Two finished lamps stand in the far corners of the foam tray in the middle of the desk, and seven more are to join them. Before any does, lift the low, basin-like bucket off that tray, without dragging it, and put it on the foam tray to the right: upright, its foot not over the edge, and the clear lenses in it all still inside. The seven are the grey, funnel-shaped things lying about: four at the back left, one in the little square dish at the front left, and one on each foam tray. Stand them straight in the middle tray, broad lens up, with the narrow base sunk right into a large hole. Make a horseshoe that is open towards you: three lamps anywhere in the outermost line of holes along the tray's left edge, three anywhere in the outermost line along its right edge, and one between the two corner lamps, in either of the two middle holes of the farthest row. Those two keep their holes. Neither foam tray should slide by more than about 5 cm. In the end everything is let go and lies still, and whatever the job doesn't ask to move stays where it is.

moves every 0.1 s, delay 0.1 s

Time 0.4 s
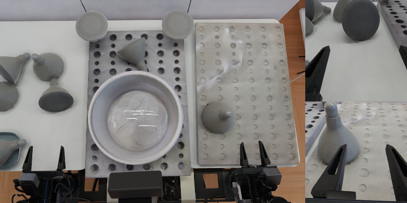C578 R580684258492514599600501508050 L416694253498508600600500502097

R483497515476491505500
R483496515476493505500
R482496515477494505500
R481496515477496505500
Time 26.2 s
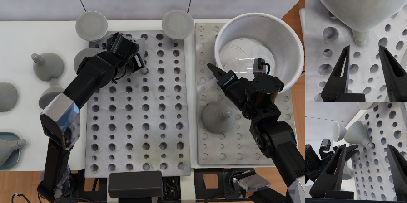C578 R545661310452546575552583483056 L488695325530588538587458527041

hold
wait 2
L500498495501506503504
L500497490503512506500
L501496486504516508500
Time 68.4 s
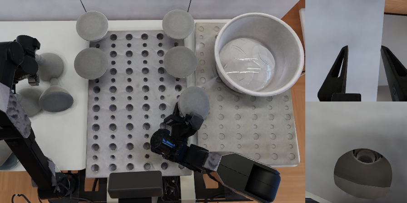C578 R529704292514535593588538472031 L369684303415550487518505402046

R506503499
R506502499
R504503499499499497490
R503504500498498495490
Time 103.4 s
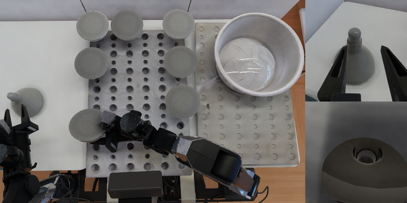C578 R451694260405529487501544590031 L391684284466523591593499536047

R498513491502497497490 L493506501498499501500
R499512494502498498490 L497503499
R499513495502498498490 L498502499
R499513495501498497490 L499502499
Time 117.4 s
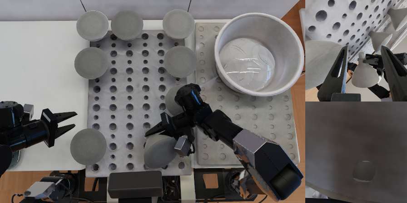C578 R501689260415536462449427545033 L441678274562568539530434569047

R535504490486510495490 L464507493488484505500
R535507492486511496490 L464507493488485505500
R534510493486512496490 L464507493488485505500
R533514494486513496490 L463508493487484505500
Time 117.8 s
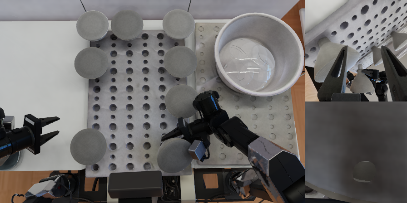C578 R514692256413536466450442565033 L427680269549578538519447583047

R532517494486513496490 L464507492487485505500
R526521495488511497490 L464507492488485504500
R521524497490510498490 L464507492488485504500
R512516499494506499490 L464508491488485504500
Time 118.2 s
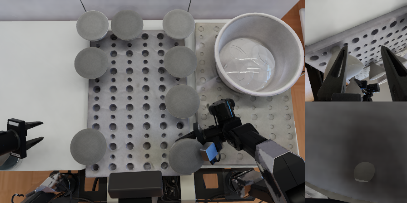C578 R525698254411536472458457580033 L414683265537587532505463593047

R506507500497503499490 L464507490488486503500
L465507490488486503500
L464508490488486503500
L465509490489487502500
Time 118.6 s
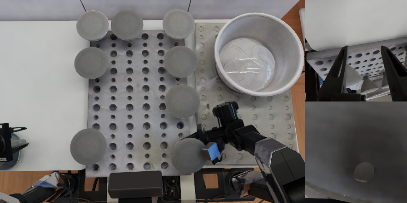C578 R527702254410536474461461583033 L400686261527593523489479597047

L466509490489487502500
L479506493493492501500
L483506495495493501500
L482508494494493501500
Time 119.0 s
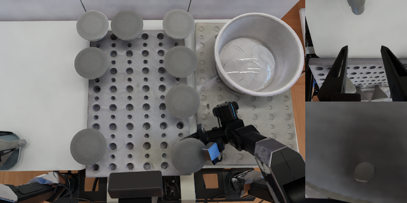C578 R527702254410536474461461583033 L390689257523596515476490597047

L481508494494493502500
L486506496495495501500
L490506497497496500500
L492507498498497500500
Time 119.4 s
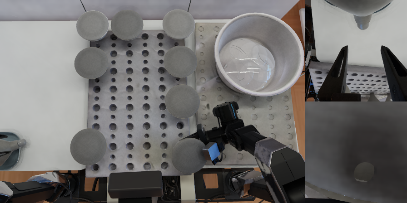C578 R527702254410536474461461583033 L385691255521597510469497595047

L493508498498497500500
L495508498497497500500
L495508497497497500500
L495507498498498500500
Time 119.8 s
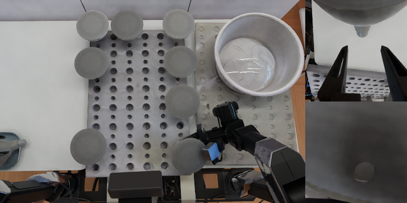C578 R527702254410536474461461583033 L382694254519598509466498594047

L495507498498498500500
L497505498
L499503498
hold
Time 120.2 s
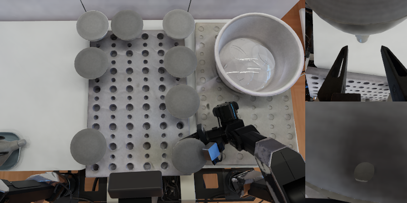C578 R527702254410536474461461583033 L381695254519598507465500594047

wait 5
R501503500500499501490 L500515501495497501500
R501506500501499502490 L501528502491495503500
R501506501 L505525503492499501500
R501507500 L506519502497502500500
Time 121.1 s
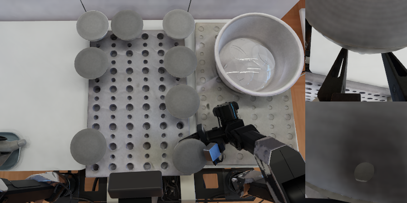C578 R527702253410534474461459582033 L380702254517599501459506591047

R501506499 L505516501
R502505496 L505514499
R502503495 L504510500
R501503496 L503506501
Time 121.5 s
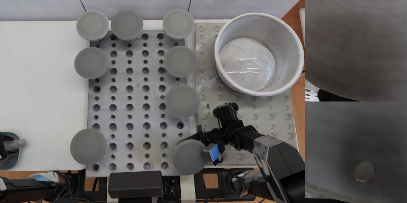C578 R528704253410534474461459583033 L381708254517599499459508591047

R501503496 L503504501
R501504497497501499490 L502502501
R500504498495502498490
R499506501490503496490 L501500501500500500460
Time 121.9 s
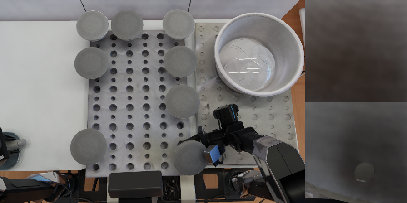C578 R528704252409533474462460583033 L381710254517599499459508591047

R499507503487504496490 L501500501500500500460
R498507505485505495490 L501500500500501500467
R498508506484505495490 L501500500500501500468
R498507504489504496490 L500500501500500500468
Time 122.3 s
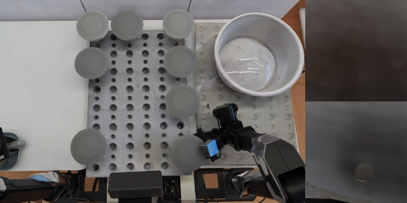C578 R528705253409533474466477591033 L382710254517599499459508591033

R498506504490504497490 L500499501500500499468
R497506505489504497490 L500499500
R498505505491503497490
R499504503496501498490
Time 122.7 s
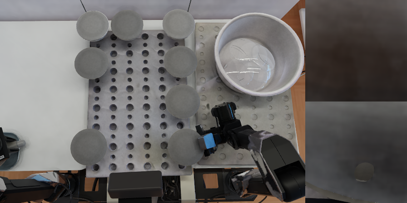C578 R527707254409533474471494595033 L382710254517599498460508591033

R499502503
R499502502
R499501502
R499501502
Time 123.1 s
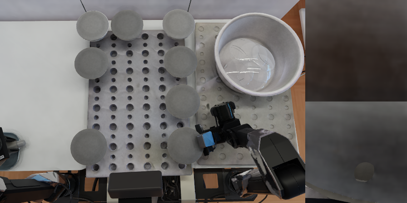C578 R527707255410534474471497596033 L382710254517599499460508591033

R499501502
R499501502
hold
hold
R500500501501500500525 L501486501501501501490
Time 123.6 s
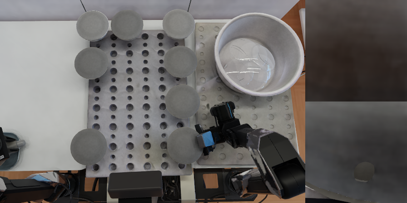C578 R527708255410534474471497596033 L382710254517599499460508591033

R500500501501500500525 L502471501
R500500501500500500521 L500475502
R507498499 L505481507507507503490
R512496501 L513484510510514502490
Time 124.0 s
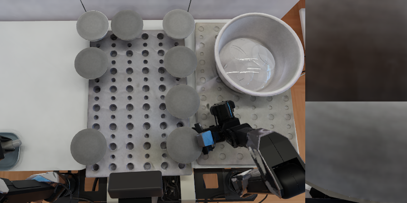C578 R527707255410534474470494595056 L382702254516599500462507592033

R517494505 L517486511512516503490
R519494507 L517490511513516504490
R523492509497504499500 L518494511513516504490
R525491510498504499500 L519496510512516503490
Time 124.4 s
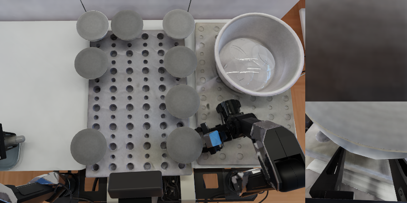C578 R532705256410534472468493595056 L388697259514598512482490598033

R528485509499508499500 L518498509511516503490
R530479508500511499500 L517499509511515503490
R523482506501510499500 L513499506508510502490
R517475502504511500500 L512499506507509502490
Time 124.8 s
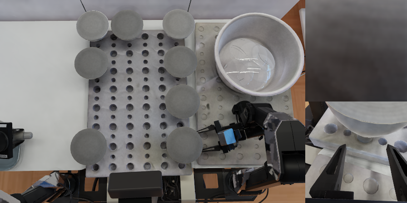C578 R542699258409535478474493596056 L394696263513596524502476597033

R514468497507512501500 L512499507508511502490
R513465495509512501500 L513500507508511502490
R503464497511512504500 L514500507510512502490
R494461498513512507500 L517499509511515503490
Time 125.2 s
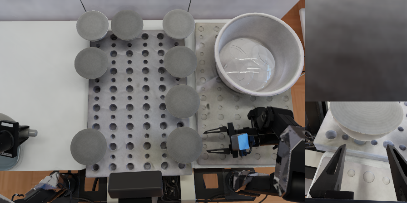C578 R546689258406534493488487598056 L398696266514594532516466593033

R494474496511507504500 L512499505507510502490
R492478495512503505500 L513500506508511502490
R488477497511503509500 L515500509511513503490
R491485496508501506500 L519500510513516503490
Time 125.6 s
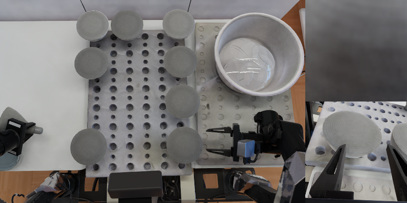C578 R544679259403525507501476597056 L403696269517590541532456584033

R495493491507498501500 L520499509513517503490
R498498494 L520500509512516503490
R499499496 L520500509512516503490
R499500497 L520500509513517502490
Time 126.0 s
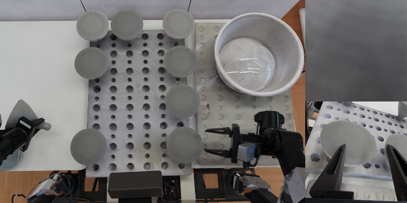C578 R542676258403521508502469595056 L410696273523583551551445567033

R499500498 L520500509513517502490
R499500498 L519500509512516503490
L520499508512516503490
L521499508513516503490
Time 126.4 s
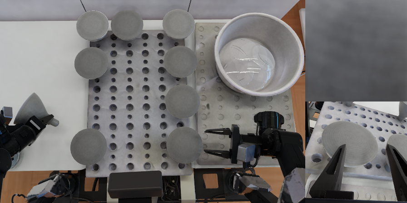C578 R542676258403521508501470595056 L417695278531575558566439544033

L521500508513516503490
L521500508513516502490
L521500508512516502490
L520501508512516503490
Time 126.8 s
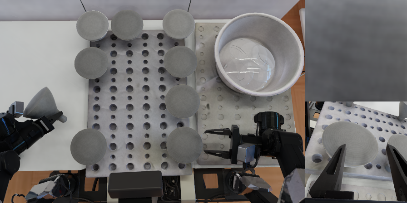C578 R542676258403521508501470595056 L424695281541566563576437517033

L521501508512517503490
L521501508513516502490
L521502507513516502490
L522503506513516503490
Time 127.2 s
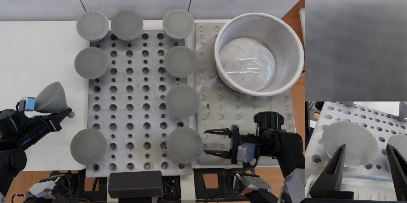C578 R542676258403521508501470595056 L431694285552557564580440489033

L522503506512516503490
L523503506512516503490
L523504506512515502490
L523506504512515502490
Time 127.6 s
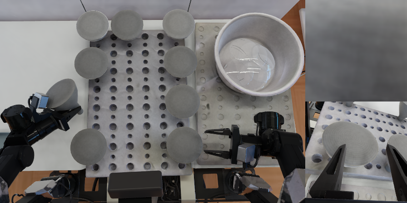C578 R542676258403521508501470595056 L439695288562549561578449462033

L521508502511513502490
L517507501508510502490
L514507500505507501490
L511506499504505501490
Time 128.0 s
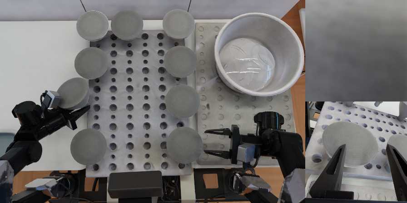C578 R542676258403521508501470595056 L446698290569544557572458445033

L509506499503504501490
L508506498503503501490
L508505499503503500490
L508506498503504500490
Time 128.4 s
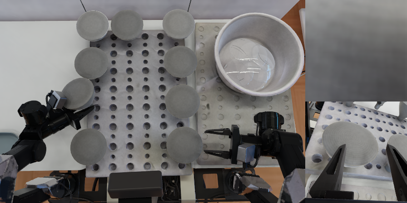C578 R542676258403521508501470595056 L449700291571542556570461440033

L507506498503504501490
L505503498
L503501499
L502499499
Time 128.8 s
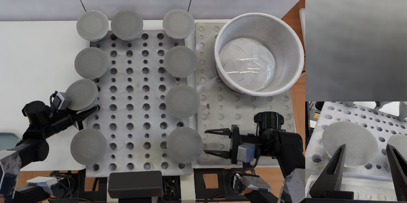C578 R542676258403521508501470595056 L450702290572542555569463437033

L502499499
hold
hold
hold
hold
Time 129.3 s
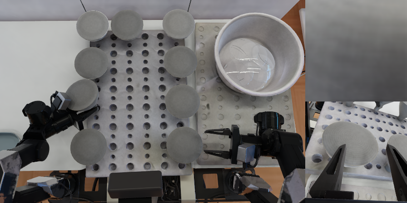C578 R542676258403521508501470595056 L451701290573542554568464437033

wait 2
L500504500499499499490
L500508500498498497490
L499510500498499498490
L498510500
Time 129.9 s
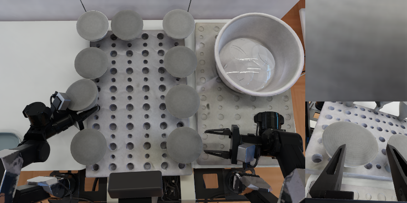C578 R542676258403521508501470595056 L451702291573540555568463437033

L497506502
L496504504
L495503505
L495503505
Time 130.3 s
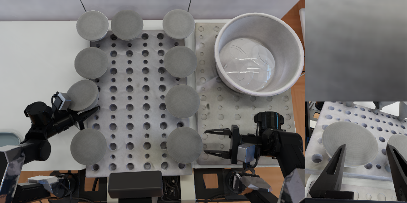C578 R542676258403521508501470595056 L451704291574540555567462437033

L496504504501500502490
L498505502503501503490
L500506500506502505490
L501507499509504507490
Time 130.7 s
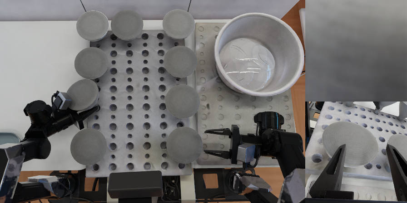C578 R542676258403521508501470595056 L450704292574539554567466433033

L502508497511505509490
L502508497512506509490
L503508496512506509490
L503508496511506509490
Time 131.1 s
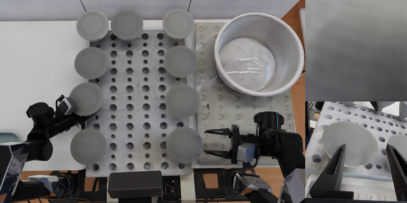C578 R542676258403521508501470595056 L451706291574539555564487424033

L502506497506503505490
L501503499
hold
hold
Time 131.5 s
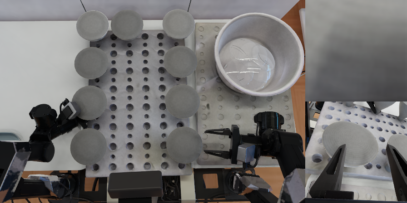C578 R542676258403521508501470595056 L452708290573540555561498421033

hold
L500501500499500500525
L500501500500500500525
L500501500500500500521
hold
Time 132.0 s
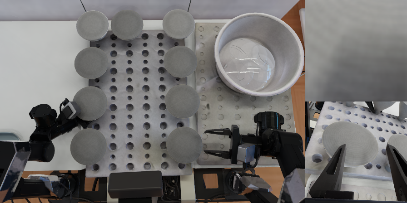C578 R542676258403521508501470595056 L452708290573539556561498421054

hold
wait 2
L491495493
L482491487
L472484487
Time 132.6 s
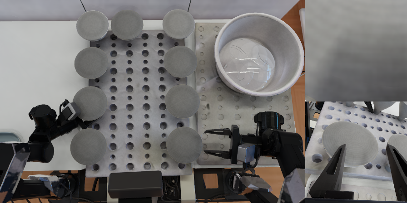C578 R542676258403521508501470595056 L451708288574540554560496420056

L468482488502498501500
L466475491507497502500
L465468492511496503500
L471457493515494504500
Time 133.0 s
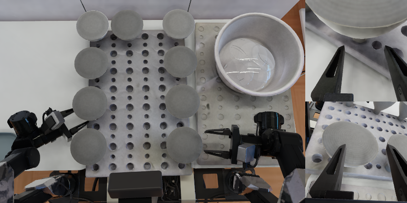C578 R542676258403521508501470595056 L441701281574539555559501419056

L478447495519493505500
L495442505522495506500
L508444514522497506500
L521450520522500506500
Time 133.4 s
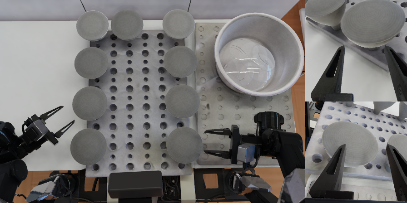C578 R542676258403521508501470595056 L435682280567530568564523427056

L527456522520500504500
L520474513512502502500
L510490503505503500500
hold
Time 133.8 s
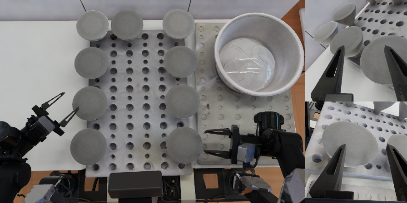C578 R542676258403521508501470595056 L442668287565519574563542434056

hold
hold
hold
hold
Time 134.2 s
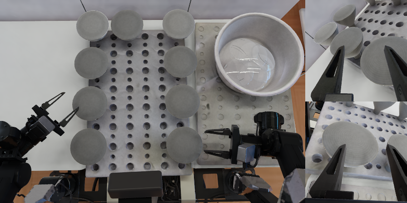C578 R542676258403521508501470595056 L442668287565518574563542434056

hold
hold
hold
hold
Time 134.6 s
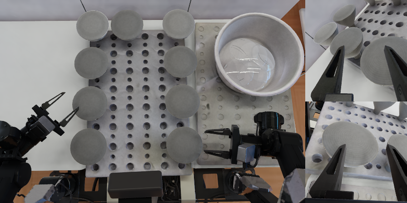C578 R542676258403521508501470595056 L442668287565518574563542434056

hold
hold
hold
hold
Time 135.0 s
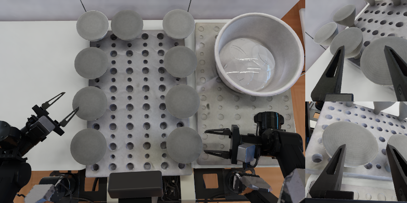C578 R542676258403521508501470595056 L442668287565518574563542434056

hold
